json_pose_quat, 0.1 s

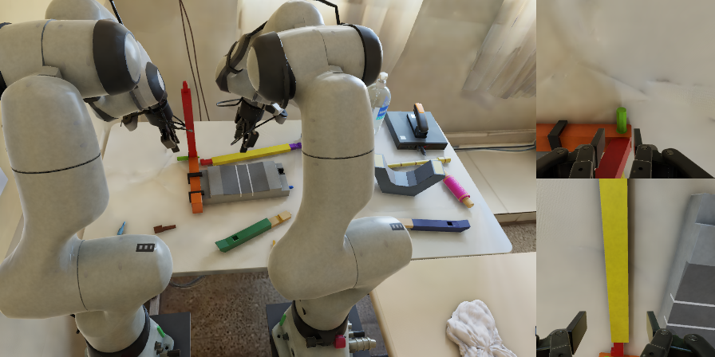R 601 -82 70, -5 25 -97, -98 -21 0, 65. L 596 125 78, 1 -25 -97, 100 7 0, 34. Camera -317 -1 922, 66 -13 -74, -12 -99 7
{"right": {"position": [0.601, -0.082, 0.070], "rotation": [0.082, -0.770, 0.624, 0.101], "gripper": 0.065}, "left": {"position": [0.596, 0.125, 0.078], "rotation": [0.091, 0.676, 0.726, -0.087], "gripper": 0.034}}

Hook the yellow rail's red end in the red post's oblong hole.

{"right": {"position": [0.603, -0.083, 0.070]}, "left": {"gripper": 0.035}}
